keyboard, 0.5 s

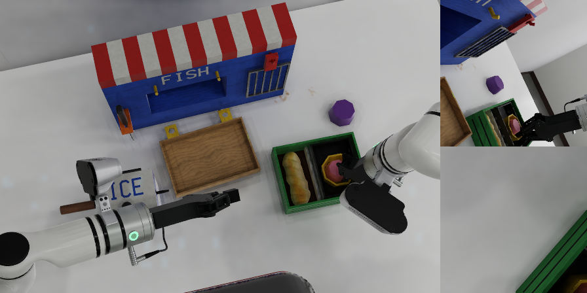R 232 996 280, -12 99 9, -82 -15 55, 10. L 20 859 217, 89 31 34, 41 -86 -31, 0. Camera 1032, 0 95 33, 100 0 0

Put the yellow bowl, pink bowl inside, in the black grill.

R> d1 r27 w1 x1
